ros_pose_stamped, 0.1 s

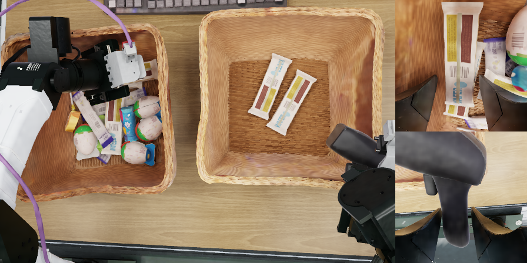R 205 -192 236, 40 -3 -92, -7 -100 0, 40. L 427 254 43, 22 -48 -85, -97 -23 -12, 57. Camera 286 -11 855, 3 11 -99, 2 -99 -11
right_pose: {position: {x: 0.2054, y: -0.1916, z: 0.2360}, orientation: {x: 0.978, y: -0.037, z: 0.203, w: 0.005}}
right_gripper: {position: 0.0398}
left_pose: {position: {x: 0.4272, y: 0.2545, z: 0.0428}, orientation: {x: 0.745, y: -0.608, z: 0.245, w: 0.122}}
left_gripper: {position: 0.0573}

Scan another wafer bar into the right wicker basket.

right_pose: {position: {x: 0.2057, y: -0.1914, z: 0.2358}, orientation: {x: 0.978, y: -0.037, z: 0.203, w: 0.006}}
right_gripper: {position: 0.0000}
left_pose: {position: {x: 0.4235, y: 0.2523, z: 0.0302}, orientation: {x: 0.745, y: -0.609, z: 0.242, w: 0.120}}
left_gripper: {position: 0.0522}
